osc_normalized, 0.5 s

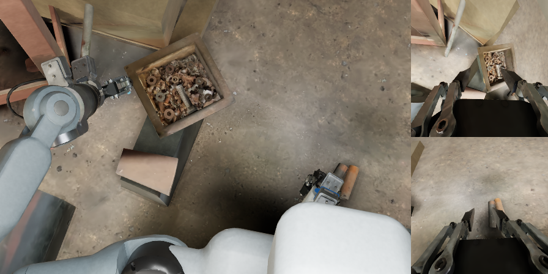R 319 -104 130, 65 -19 -73, -31 -95 -3, 43. L 379 407 363, 47 -17 -86, 39 -84 38, 68. Camera -2 139 1686, 23 4 -97, 19 -98 0

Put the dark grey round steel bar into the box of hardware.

[-0.049, -0.113, -0.165, -0.033, -0.014, -0.088, 0.17, -0.002, 0.016, 0.025, 0.015, -0.012, -0.013, -0.36]
